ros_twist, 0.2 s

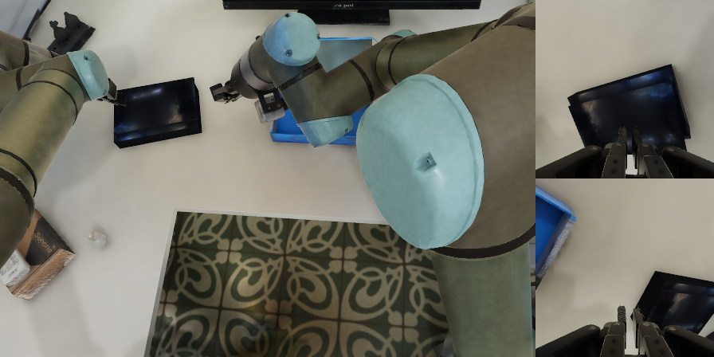R 588 59 94, 40 42 -82, -22 91 36, 10. L 653 282 119, 8 -43 -90, 49 81 -34, 8. Camera 12 12 902, 42 3 -91, -27 -95 -16

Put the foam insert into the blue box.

right_twist: {linear: {x: 0.032, y: 0.025, z: -0.009}, angular: {x: 0.00, y: 0.03, z: -0.16}}
right_gripper: {position: 0.010}
left_twist: {linear: {x: 0.013, y: 0.058, z: -0.019}, angular: {x: -0.07, y: 0.11, z: 0.20}}
left_gripper: {position: 0.008}
